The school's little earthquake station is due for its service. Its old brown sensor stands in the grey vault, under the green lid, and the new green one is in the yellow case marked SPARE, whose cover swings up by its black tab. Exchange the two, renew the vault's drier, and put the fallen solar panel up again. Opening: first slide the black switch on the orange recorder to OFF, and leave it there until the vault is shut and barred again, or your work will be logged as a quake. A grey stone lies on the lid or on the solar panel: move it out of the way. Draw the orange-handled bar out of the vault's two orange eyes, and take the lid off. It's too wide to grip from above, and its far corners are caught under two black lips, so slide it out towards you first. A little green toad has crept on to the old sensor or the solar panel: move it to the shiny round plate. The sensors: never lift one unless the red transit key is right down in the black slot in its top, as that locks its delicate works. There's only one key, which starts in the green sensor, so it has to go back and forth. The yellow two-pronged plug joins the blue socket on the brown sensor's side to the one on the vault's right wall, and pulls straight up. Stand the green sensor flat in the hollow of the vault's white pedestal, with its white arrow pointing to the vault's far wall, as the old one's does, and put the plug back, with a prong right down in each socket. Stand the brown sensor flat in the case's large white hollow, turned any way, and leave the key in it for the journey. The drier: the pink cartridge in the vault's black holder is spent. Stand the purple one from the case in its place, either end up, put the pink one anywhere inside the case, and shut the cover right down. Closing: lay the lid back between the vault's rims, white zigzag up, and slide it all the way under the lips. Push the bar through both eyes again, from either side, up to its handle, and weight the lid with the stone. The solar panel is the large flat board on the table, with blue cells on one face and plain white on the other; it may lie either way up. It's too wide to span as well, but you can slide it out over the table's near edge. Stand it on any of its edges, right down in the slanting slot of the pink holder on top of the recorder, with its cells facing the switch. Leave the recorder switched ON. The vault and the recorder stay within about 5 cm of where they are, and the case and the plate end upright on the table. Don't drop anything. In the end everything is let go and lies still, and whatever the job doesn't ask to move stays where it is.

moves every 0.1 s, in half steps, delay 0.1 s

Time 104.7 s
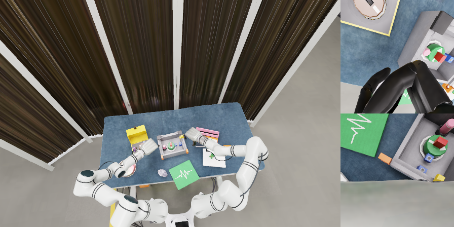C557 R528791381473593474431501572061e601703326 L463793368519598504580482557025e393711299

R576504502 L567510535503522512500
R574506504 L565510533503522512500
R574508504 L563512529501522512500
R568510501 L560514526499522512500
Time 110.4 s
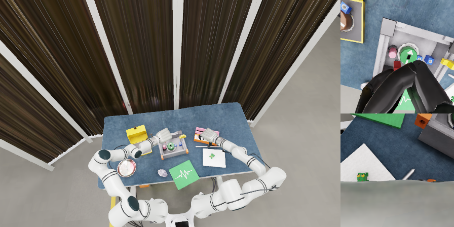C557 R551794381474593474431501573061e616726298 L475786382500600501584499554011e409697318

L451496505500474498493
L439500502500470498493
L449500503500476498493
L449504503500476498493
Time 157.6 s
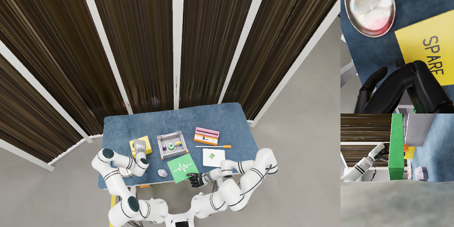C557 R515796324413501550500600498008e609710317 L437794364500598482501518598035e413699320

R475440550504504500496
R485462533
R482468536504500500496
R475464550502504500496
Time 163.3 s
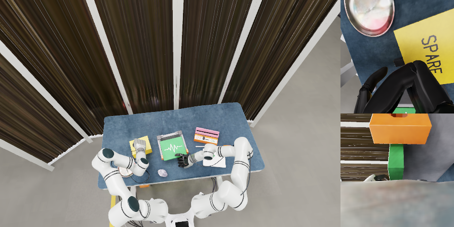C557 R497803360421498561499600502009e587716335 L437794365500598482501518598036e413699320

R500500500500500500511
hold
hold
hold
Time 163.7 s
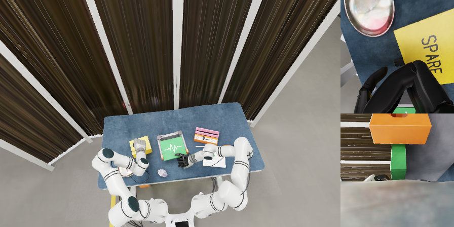C557 R497803360421499561499600502018e587716334 L437794365500598482501518598036e413699320

hold
R503500486
R507500475
R508500463
R511498457
R507480475
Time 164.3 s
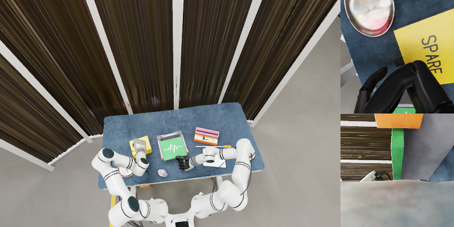C557 R499804353421499561500600502018e590716333 L437794365500598482501518598036e413699320

R500460496
R495468528
R492488537
R497498530
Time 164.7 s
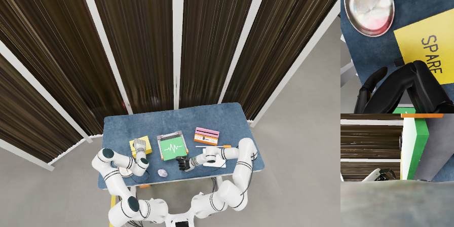C557 R498799355420499560499600501018e590714333 L437794365500598482501518598036e413699320

R499500526
R498500524
R495498528
R496498522
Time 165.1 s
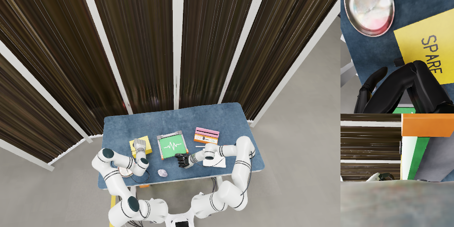C557 R497799359421499561499600502018e588712334 L437794365500598482501518598036e413699320

R499498512
R497498510
R497498514
R496498518
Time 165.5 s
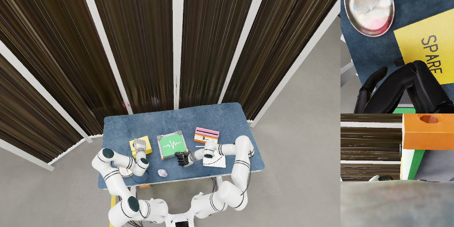C557 R497799361420499561500600502018e587712335 L437794365500598482501518598036e413699320

R496498518
R495498510
R498498504
hold
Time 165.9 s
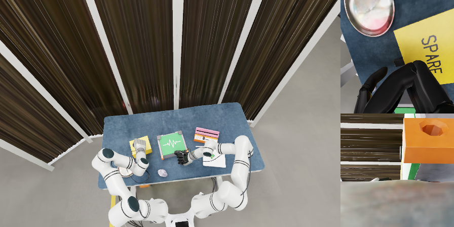C557 R497799363421499561499600501018e586712335 L437794365500598482501518598036e412699320

hold
R504498482 L505476494501512490514
R508498463 L511452489500522482514
R527502455505490490500 L522454480500524478519
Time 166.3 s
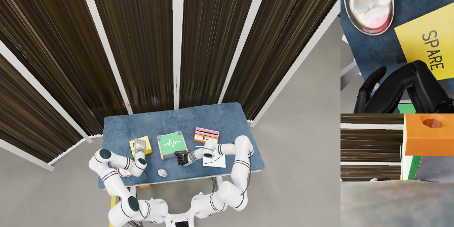C557 R498799358420499560500600502018e588710335 L439788363507598482513517598049e406694315

R541502458510482483500 L538466468498524476515
R554502480512480477500 L547486457499526474520
R561502494515478475500 L547498457499526474515
R565502509517478474500 L547512453499526474520
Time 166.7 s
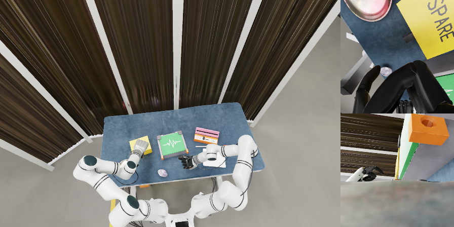C557 R507799354413506549513599511018e590705334 L447785356519596479531514594067e397690305

R567504511515476473500 L549516457498526476516
R565504515515478473500 L551522455498526476508
R566502521515480473500 L551524455499526474500
R565502517515476475506 L547530455497526474500
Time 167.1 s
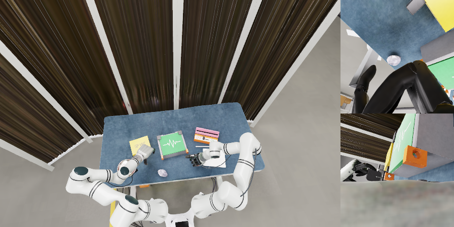C557 R520800356408518533528593525018e590697333 L457789347532591474550507586080e389699293

R564502521517478476506 L547534457499528474500
R558502520514480477506 L547538457500518482500
R549502515512482479505 L547540455499508490500
R541500514510486483500 L544534462499506494500e508546497
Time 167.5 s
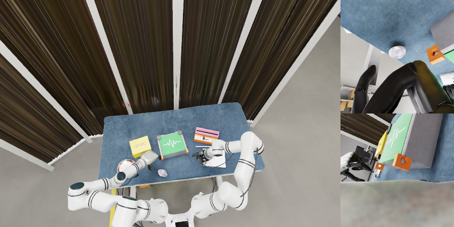C557 R531801359407531521537584539022e590692332 L466796339539586469562500579080e386714282

R539502512510486483505 L538542468e512548501
R543502514512486483505 L535552471
R543502513510484483500 L535554469
R551502513512482479506 L522532482
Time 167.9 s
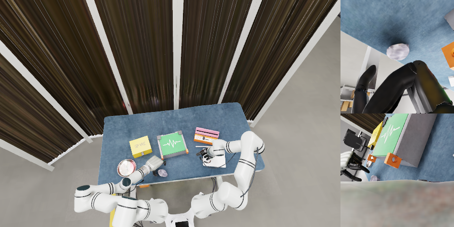C557 R539802361409540513541577550024e589690332 L473806333540586468563500578080e388723282

R558502520515478475506 L509510493
R562504519515476473506
R562504521515478475505
R560504518515478475506
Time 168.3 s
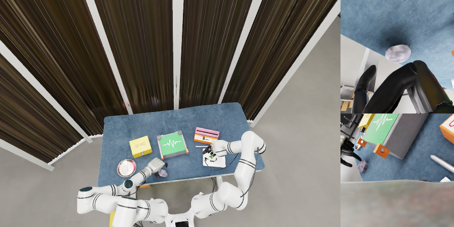C557 R550803365417555503543563565028e590689331 L474807332540586468563500578080e389727281

R562504519515478473505
R563506517515476473506
R563508517515476475505
R563508515513478475505
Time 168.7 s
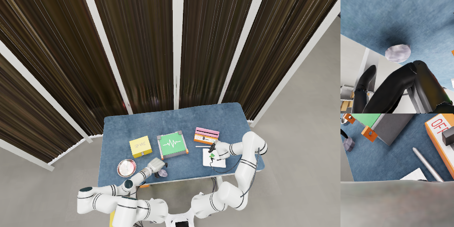C557 R563803369428570496541546579031e592690330 L474807332540586468563500578080e389727281

R561508514513478473505
R561510516515476473500
R561510514515476475500
R563512515513478475500
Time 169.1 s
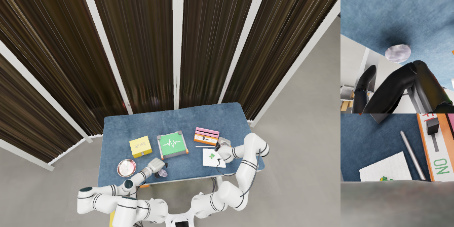C557 R575805373444582493532530590033e595694329 L474807332540586468563500578080e389727281

R563512517513478475500
R561512516515478475500
R563512515515478473500
R540508506508488485500
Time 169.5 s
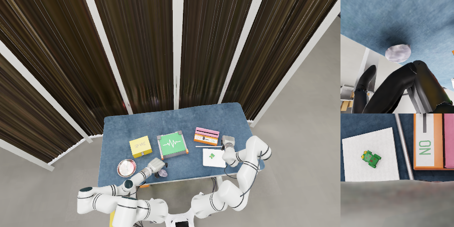C557 R587806377461592494520514597033e599699327 L474807332540586468563500578080e389727281

R534508506505490486500
R535508512510486485500
R539510510508488485500
R526508505503494490500
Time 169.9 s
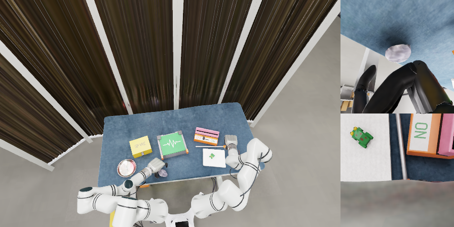C557 R594808379471596496512507599033e601703326 L474807332540586468563500578080e389727281

R520508504505494492500
R517508506505492492500
R520510502503494492500
R516508504505494492500
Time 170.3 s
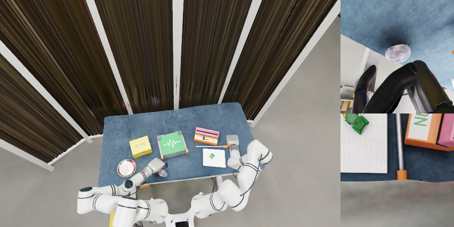C557 R596809380476597498508504600033e602706325 L474807332540586468563500578080e389727281

R516508504505494492500
R516508504503494492500
R516506504503494494500
R512506501
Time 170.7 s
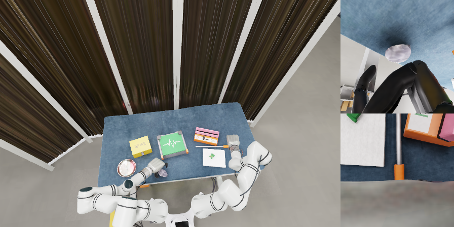C557 R599810381480598500503501600033e602708325 L474807332540586468563500578080e389727281

R508504499
hold
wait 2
R500512502
R498522502
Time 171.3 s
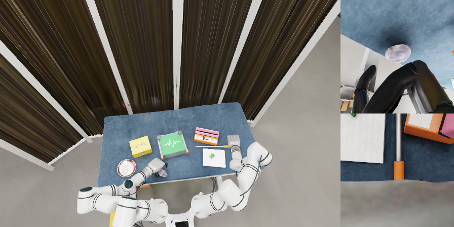C557 R600812382481598500503501600033e602710324 L474807332540586468563500578080e389727281

R496524502
R496520502500498498500
R498516502
R500514500
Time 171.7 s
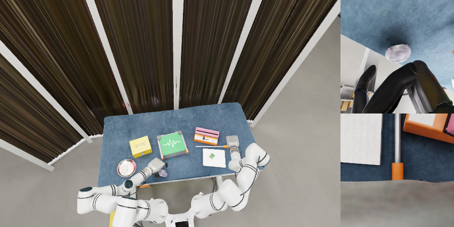C557 R599816382481598500502501600033e602714325 L474807332540586468563500578080e389727281

R502514500
R500514500
R498512500
R500506500500500500470
